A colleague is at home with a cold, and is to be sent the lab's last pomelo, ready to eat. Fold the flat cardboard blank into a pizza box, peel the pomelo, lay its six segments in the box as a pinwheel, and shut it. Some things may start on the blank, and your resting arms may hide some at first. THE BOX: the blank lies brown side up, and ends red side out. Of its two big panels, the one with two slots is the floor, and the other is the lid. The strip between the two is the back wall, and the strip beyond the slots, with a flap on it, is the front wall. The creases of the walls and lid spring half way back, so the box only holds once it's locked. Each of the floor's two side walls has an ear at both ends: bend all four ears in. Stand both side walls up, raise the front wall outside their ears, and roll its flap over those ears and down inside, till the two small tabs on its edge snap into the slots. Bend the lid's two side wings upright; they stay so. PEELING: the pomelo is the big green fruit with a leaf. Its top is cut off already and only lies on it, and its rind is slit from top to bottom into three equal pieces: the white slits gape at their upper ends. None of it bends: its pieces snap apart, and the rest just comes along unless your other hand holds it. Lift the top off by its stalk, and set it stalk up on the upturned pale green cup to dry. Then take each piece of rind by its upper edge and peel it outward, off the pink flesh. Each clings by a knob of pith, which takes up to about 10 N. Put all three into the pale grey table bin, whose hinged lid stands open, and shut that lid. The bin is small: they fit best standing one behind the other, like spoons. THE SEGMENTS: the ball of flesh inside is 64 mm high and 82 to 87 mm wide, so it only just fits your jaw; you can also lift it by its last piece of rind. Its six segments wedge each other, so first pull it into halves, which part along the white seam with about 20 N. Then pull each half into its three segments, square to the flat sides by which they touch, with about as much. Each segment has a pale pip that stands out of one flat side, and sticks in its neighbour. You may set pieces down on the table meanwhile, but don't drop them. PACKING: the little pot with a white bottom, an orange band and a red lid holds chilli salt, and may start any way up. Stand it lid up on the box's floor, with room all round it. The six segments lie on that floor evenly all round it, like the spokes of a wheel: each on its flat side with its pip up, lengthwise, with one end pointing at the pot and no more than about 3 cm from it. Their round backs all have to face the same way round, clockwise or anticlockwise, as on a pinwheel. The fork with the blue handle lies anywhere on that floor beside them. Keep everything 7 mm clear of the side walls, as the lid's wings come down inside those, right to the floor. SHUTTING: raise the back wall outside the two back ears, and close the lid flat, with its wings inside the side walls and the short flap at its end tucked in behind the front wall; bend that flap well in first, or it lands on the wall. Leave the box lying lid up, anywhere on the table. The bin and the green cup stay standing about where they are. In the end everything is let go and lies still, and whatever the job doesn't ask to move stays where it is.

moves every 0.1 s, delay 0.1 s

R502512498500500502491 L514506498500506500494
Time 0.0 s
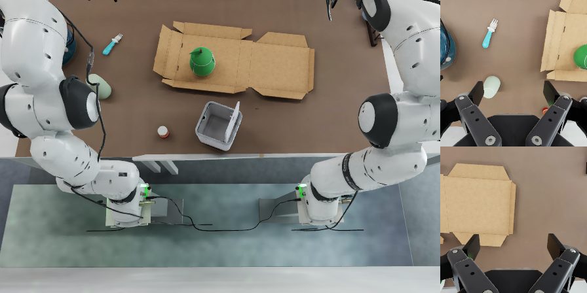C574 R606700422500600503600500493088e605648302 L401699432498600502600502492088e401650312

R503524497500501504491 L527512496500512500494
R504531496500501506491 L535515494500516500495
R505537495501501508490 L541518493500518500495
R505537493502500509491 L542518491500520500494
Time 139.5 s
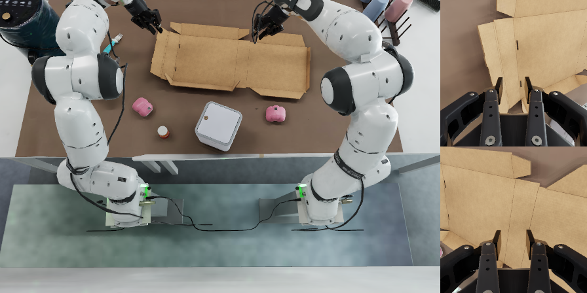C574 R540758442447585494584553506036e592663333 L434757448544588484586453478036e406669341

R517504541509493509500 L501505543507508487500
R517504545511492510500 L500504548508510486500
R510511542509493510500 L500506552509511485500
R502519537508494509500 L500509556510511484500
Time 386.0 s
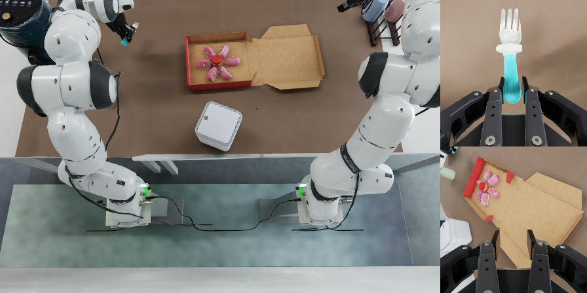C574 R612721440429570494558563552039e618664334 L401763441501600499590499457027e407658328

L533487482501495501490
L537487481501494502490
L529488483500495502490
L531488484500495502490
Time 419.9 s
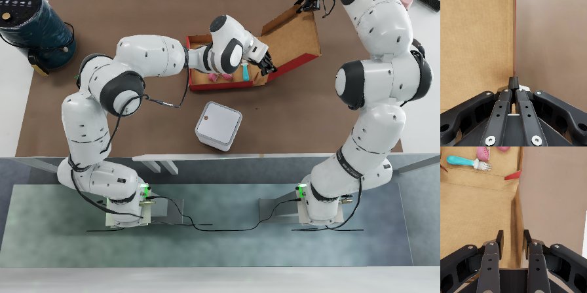C574 R577735454459591504484489598030e601661332 L557759400566575496501494400003e426670337

R506501510499502497500
R506500510499502498500
R516478509500502498500
R525455508500502498500
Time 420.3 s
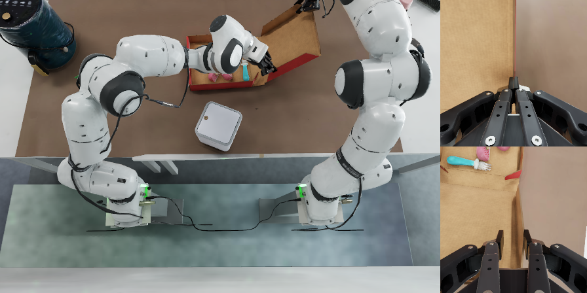C574 R577735454460591503484490598030e601662332 L557759400566575496501494400003e426670337

R536443503498503502495
R545440497497504506495
R547459490495505513485
R544477485494507520490 L500501498
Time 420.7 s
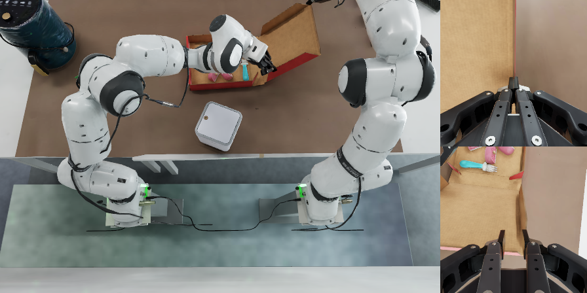C574 R586721452457590500485493599025e604661332 L557759400566575496501494400003e426670337

R541491481494506524481 L500501498
R539498479494505526490 L500501498
R536507478495504526485 L500501498
R533515478497503525494 L500501498
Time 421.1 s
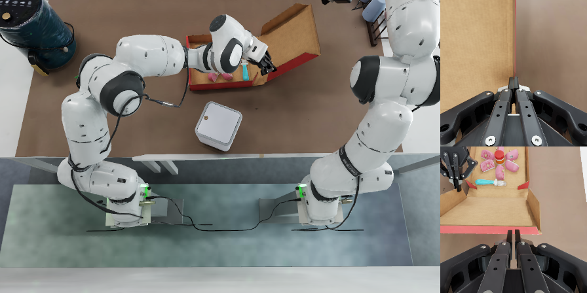C574 R598718445438578496493499600006e612661332 L556759400566575496501494400003e426670337

R525515485499502520495 L500501498
R521522487500502518500 L500501498
R518526488501501518500 L500501498
R519531486502501518500 L500501498
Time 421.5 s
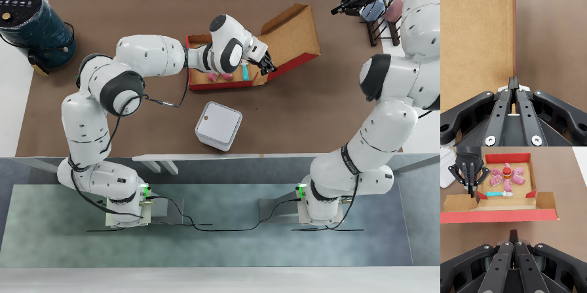C574 R607724437422563494495503600000e618662332 L556759400566575496501494400003e426670337

R517524491502501514500 L500501498
R515526491502501515500 L500501498
R511528490502501516500
R509528490502501515500
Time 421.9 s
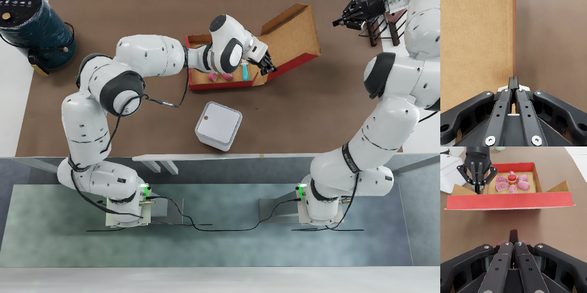C574 R610733432414551493494503600000e621664333 L556759400566575496501494400003e426670337

R495528494503502512500
R481524499503502508500
R481514503503502505500
R476511506503502502500
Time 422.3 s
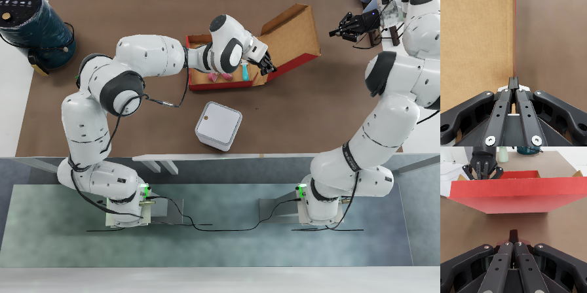C574 R608741428410542493493503600000e623666335 L556759400566575496501494400003e426670337

R475509508504502501500
R475509507504503500500
R482505506504503500500
R486503505504503500500
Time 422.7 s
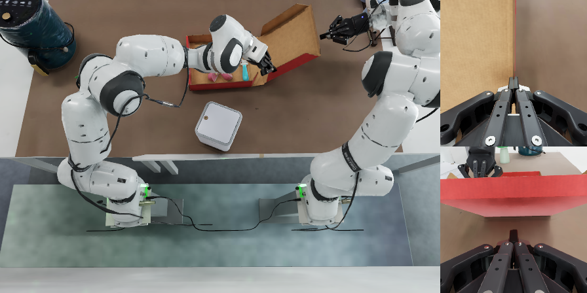C574 R600745428409541491492504600000e621666335 L556759400566575496501494400003e426670337

R489501505504504500500
R490501505504504500500
R490501505504504500500
R491501505504504500500
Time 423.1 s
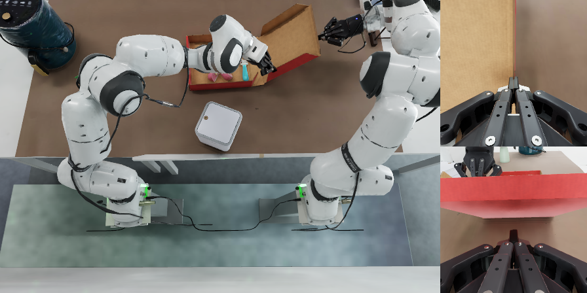C574 R596747428410542491492504600000e619665335 L556759400566575496501494400003e426670337

R491501506504503500500
R492501506504503501500
R492501507504503501500
R495500507504504500500
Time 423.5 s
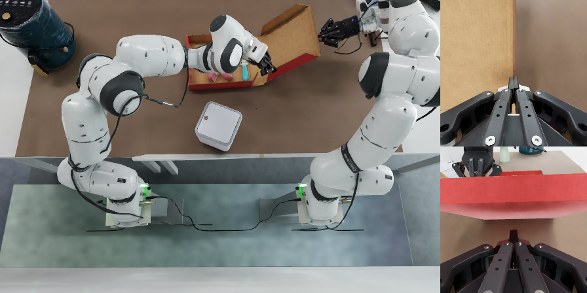C574 R593748427409541491492504600000e618665335 L556759400566575496501494400003e426670337

R498499507504504500500
R499498507504504500500
R500496507505503500500
R501496507505503500500
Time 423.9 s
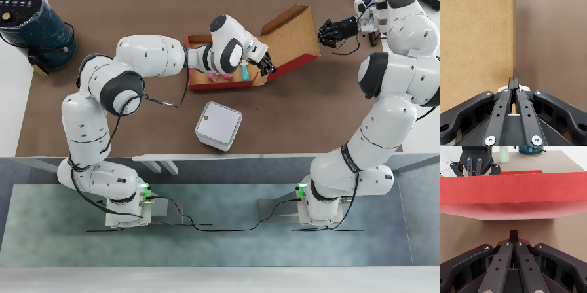C574 R592749427409541491492504600000e618665335 L556759400566575496501494400003e426670337

R501496507504503500500
R501497507504504500500
R501497507504504500500
R501497507504504500500
R500497507504503500500
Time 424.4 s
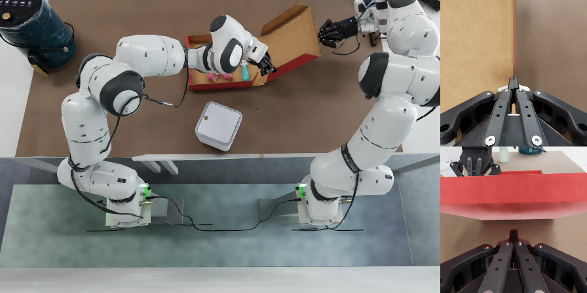C574 R592749427409542492492504600000e618664335 L556759400566575496501494400003e426670337

R500496507504503500500
R500497505503503500500
R500497505503502500500
R500498504503502500500
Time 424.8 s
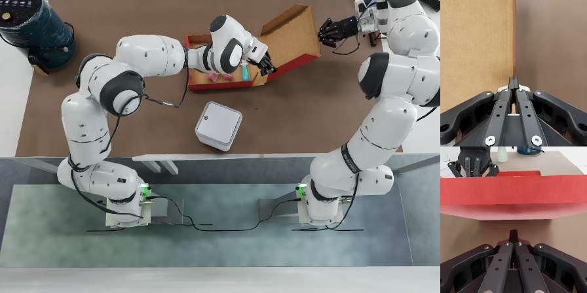C574 R592749428409542493493502600000e618664334 L556759400566575496501494400003e426670337

R500498504502502500500
R501498504502502500500
R501498504502502500500
R497495504
R493491503
R490488503502501500500
R488486502
R488485502
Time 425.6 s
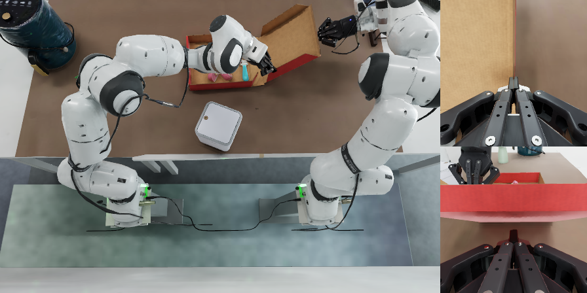C574 R591747428409542493492501600000e617663333 L556759400566575496501494400003e426670337

R488485502501501500500
R492489503
R495492504
R498495504499503500500 L500499500500499500532
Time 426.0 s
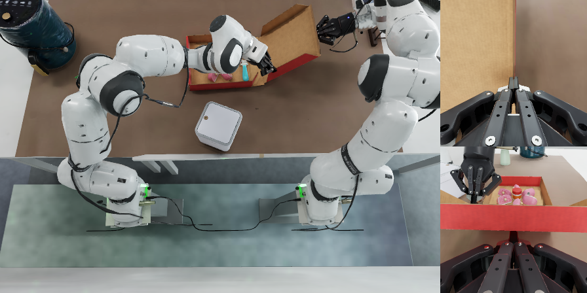C574 R588744427410542492491499600000e616662332 L556759400566575496501494400003e426670337

R498495503499503500500 L500500500500499500532
R498495503499503500500 L500500500500499500531
R498495504499503500500 L500500501500500500517
R498496504499503500500
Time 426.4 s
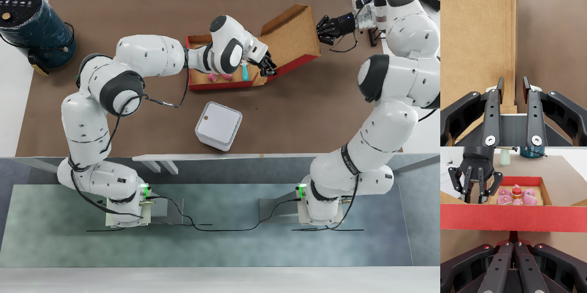C574 R588744427410542492491499600000e616662332 L557759399566575496501494400033e426670337

R499496504499503500500
R499496504499503500500
R499496504499503500500
R499496504499503500500
R499496504499503500500
R499496504
R499497503
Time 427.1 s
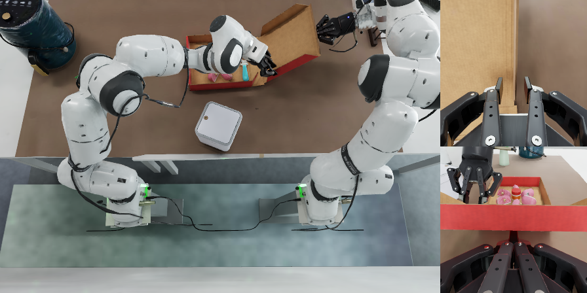C574 R587743428409542493492500600000e616661331 L557759399566575496501494400035e426670337

R500498502
hold
L490489501
L480478501
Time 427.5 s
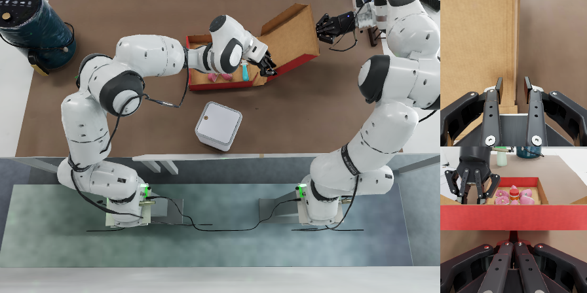C574 R587743428409542494493500600000e616661331 L556759400566575496501494400035e425669337

L471467501
L471469498
L462474496501501503500
L457480494501501504500
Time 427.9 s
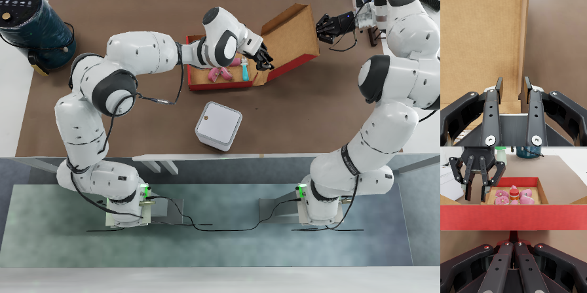C574 R587743428409542494493500600000e616661331 L550750403567574496502493400035e421666334

L451483495501501505500
L460488494501501504500
L458494496501501505494
L455498496501501505494
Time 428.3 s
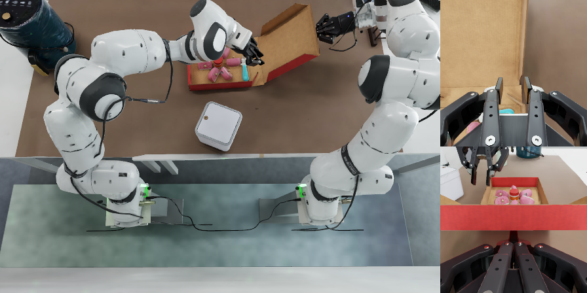C574 R587743428409542494493500600000e616661331 L541746404566575496502493400035e417661330

L450501498501500506494
L458500498502500505500
L456500498502500505495
L455499497502501505500
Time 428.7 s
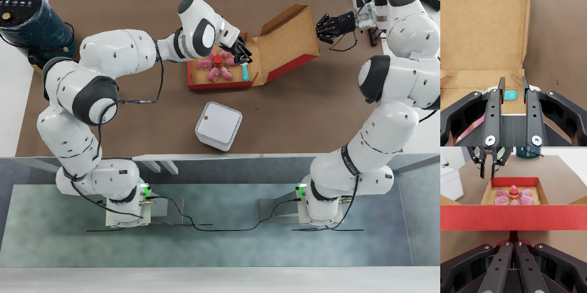C574 R587743428409542494494500600000e616661331 L528747406563577497503494400028e413657325

L450499499502501506500
L458498498501500505500
L456498499501500505500
L454499499502500505500
